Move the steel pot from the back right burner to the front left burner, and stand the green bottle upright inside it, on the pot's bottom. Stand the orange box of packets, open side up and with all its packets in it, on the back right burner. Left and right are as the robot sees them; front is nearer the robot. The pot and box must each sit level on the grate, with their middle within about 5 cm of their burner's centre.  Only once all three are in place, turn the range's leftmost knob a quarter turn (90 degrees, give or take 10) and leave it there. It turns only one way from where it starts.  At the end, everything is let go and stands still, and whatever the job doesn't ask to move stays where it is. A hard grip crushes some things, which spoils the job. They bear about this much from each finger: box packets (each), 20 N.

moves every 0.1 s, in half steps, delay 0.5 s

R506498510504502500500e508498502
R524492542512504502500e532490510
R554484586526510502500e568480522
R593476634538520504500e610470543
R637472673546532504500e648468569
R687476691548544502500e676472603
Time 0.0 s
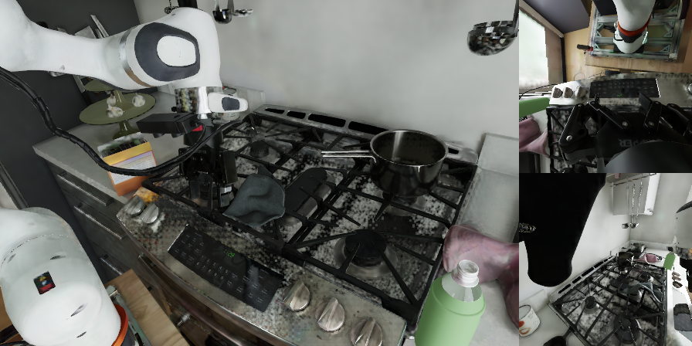C534 R466603377497592461426525562087e390511319

R649488645532536502500e640482593
R683496643528542498500e641496617
R719498645526548488500e637512637
R675494617520538488500e603514610
R709492611518542480500e601528630
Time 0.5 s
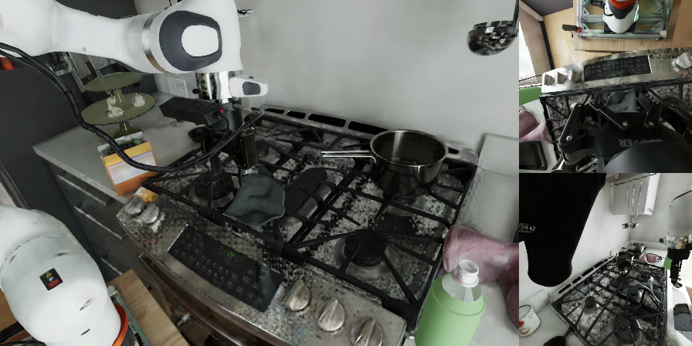C534 R479599394497598481432512572087e400509322

R731482613516546468500e593542644
R682480589512536472500e569538614
R696468589510534464500e559548628
R696448595508532456500e547556634
R690430599508528450500e537562636
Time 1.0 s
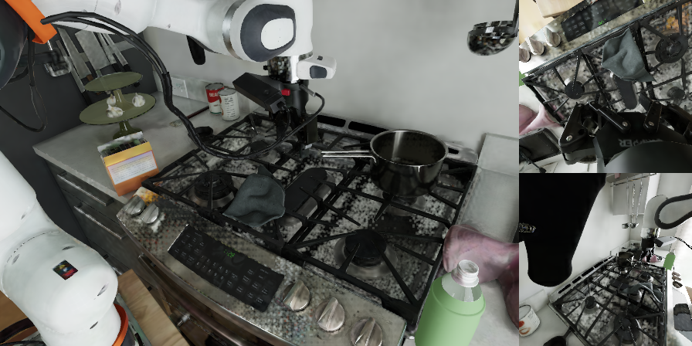C534 R513598417500600502453499588087e423508339

R660426593504522452500e525562622
R612440577502514464500e516550596
R568460552500508476500e510536564
R538476530500506488500
R524484514500504494500
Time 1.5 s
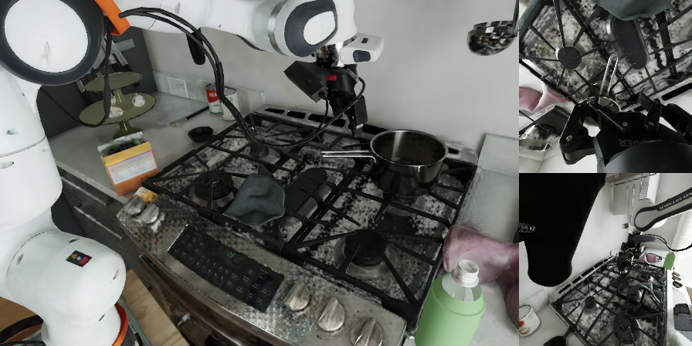C534 R547594431522597509473497596087e434514358

R516488508
R512490506
R508492506
R506494506
R502496506
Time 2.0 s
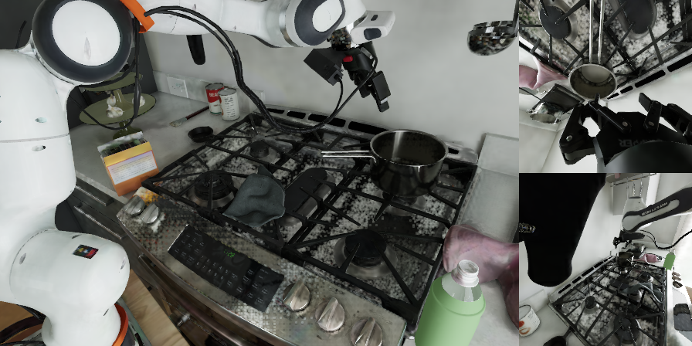C534 R563587441540591507480501598087e437520371

hold
hold
R498502498
R496502496
R496500496
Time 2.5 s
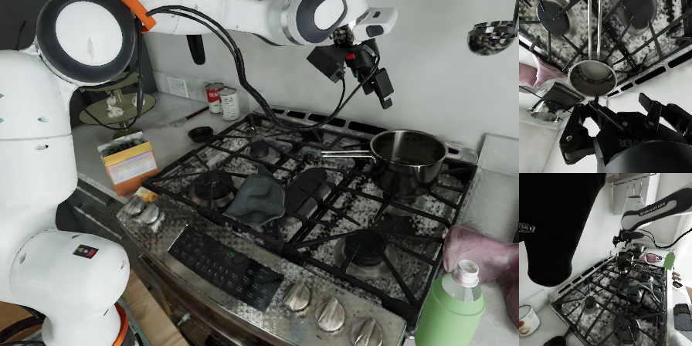C534 R565585442541591508481500598087e437521372

R496500496
R496500498
hold
hold
R504522502502500500460
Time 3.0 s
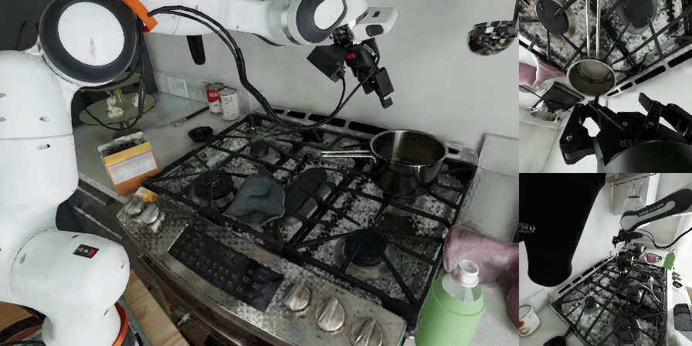C534 R565585443541591508481501598087e437522373

R512546506502500500460
R522574510500500500461
R532594510500498498471
R538596512502498496480
R542596512502496494489
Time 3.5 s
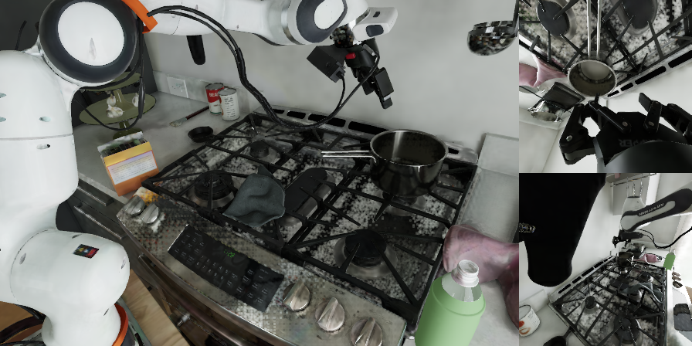C534 R565585442541591507481501598086e438522373

R540586510502496496500
R538574510502496496500
R530550508504496496500
R530538510504494496500
R528530510504494496500
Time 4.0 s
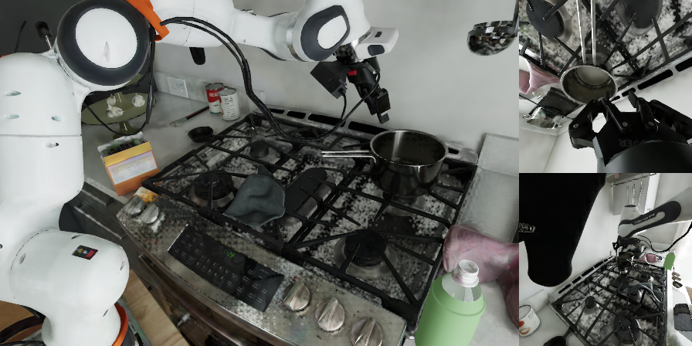C534 R567597444540592506483501598047e440526377

R528528510504494496500
R528526510504496494500
R528526510504496494500
R524520510502496496500
R524518510502496496500
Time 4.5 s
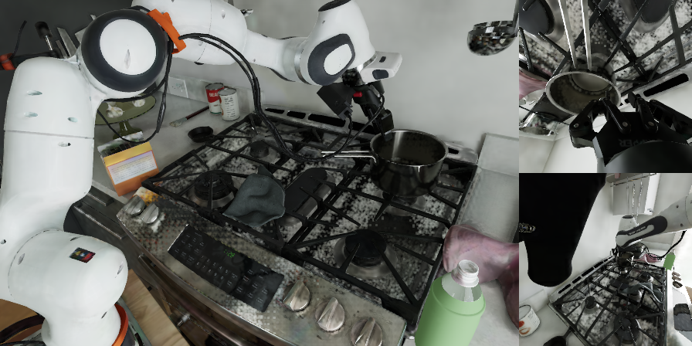C534 R571609444539592506483501599046e443531382

R524516508504496496500
R524518508504496496500
R524518508504494496500
R522514506504494496500
R520510506504496496500
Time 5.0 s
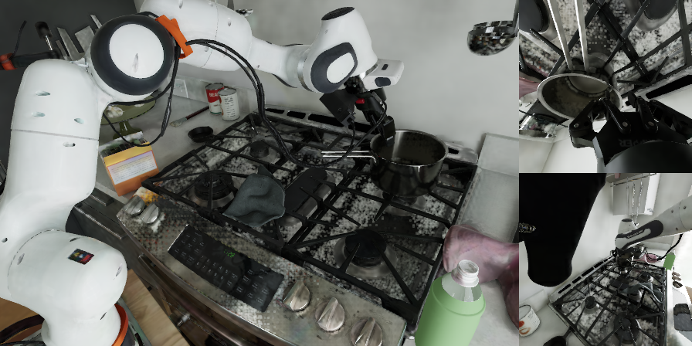C534 R572613445540592506483501599046e445533383

R518506506504496496500
R516502508504496496500
R516502508502496496500
R516504508502496496500
R514504504502496496500
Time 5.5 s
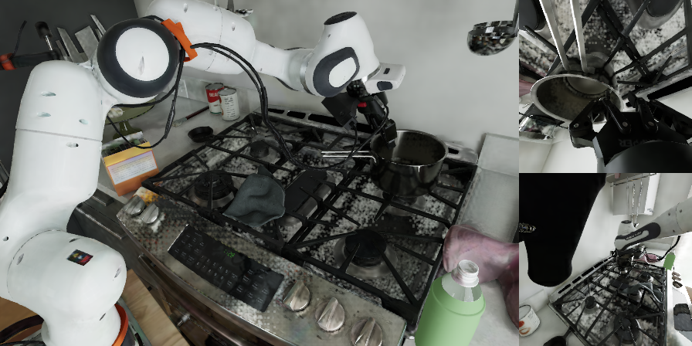C534 R574616445539592506483501598046e446534384

R510504502
R504502500
hold
hold
hold
